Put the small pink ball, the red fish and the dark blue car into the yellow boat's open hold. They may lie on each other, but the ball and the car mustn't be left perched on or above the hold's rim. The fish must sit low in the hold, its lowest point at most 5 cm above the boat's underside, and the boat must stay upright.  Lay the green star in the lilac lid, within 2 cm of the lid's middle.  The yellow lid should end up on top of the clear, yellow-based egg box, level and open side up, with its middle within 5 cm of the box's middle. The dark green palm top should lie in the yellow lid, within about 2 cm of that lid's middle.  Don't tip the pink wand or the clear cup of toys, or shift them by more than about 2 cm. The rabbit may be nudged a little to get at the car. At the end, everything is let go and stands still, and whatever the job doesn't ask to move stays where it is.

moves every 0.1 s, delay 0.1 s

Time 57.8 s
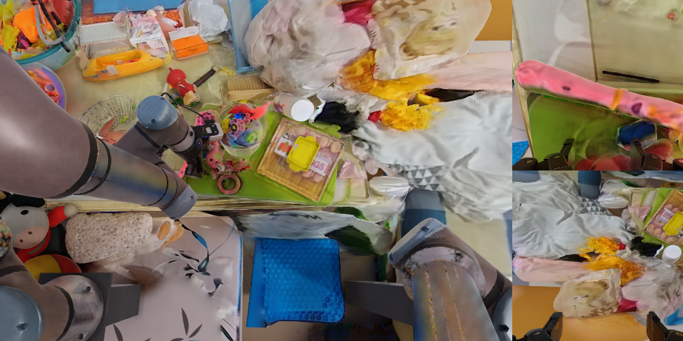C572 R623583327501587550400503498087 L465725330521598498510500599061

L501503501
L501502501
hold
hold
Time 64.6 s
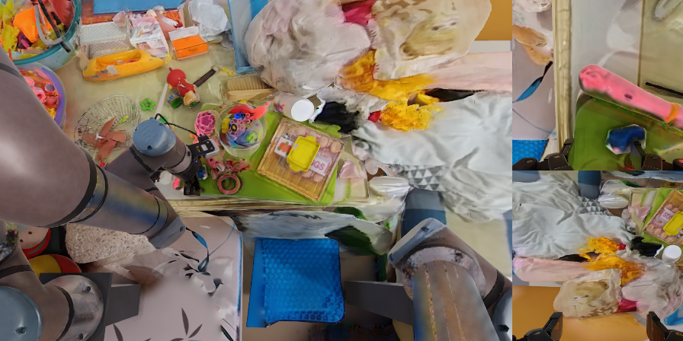C572 R623583327501587550400503498087 L462724317516599500494501600061

L499499513500487503500
L499499512500487503500
L499499512500488503500
L500499511500488503500
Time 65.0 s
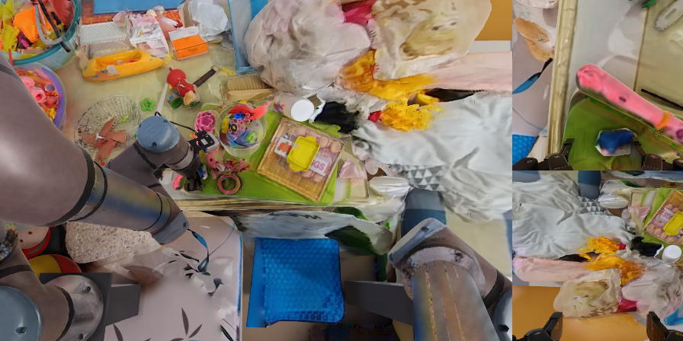C572 R623583327501587550400503498087 L461724320513599502483500599061

L500499511500489503500
L500501508500492502500
L501503506500494502500
L501504504500497501500
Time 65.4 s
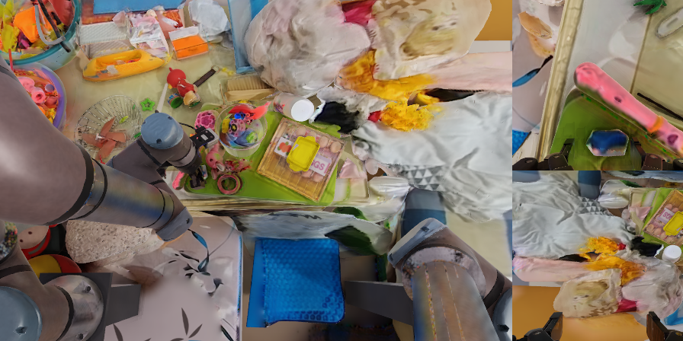C572 R623583327501587550400503498087 L461724322510599503475500597061

L501505502
L501506501
L501506501
L501505501
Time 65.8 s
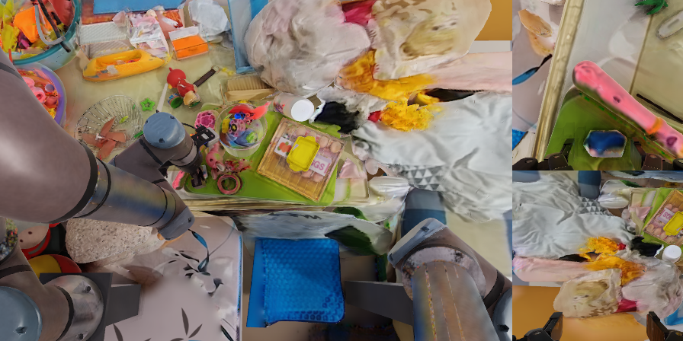C572 R623583327501587550400503498087 L461725323510600503474500596061

L501505501
L501504501
L501504500
L501504500
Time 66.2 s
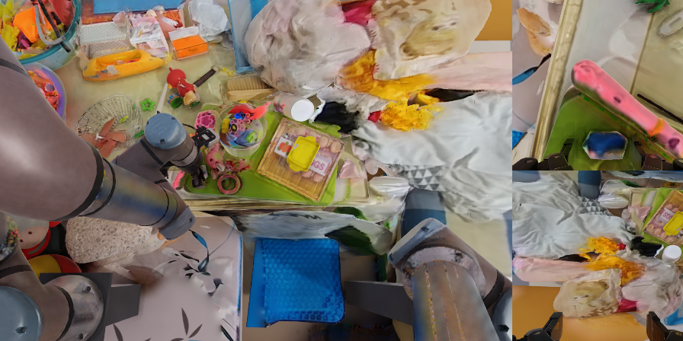C572 R623583327501587550400503498087 L461726323510600503474500596061

L501504500
L501504501
L501504501
L502505501
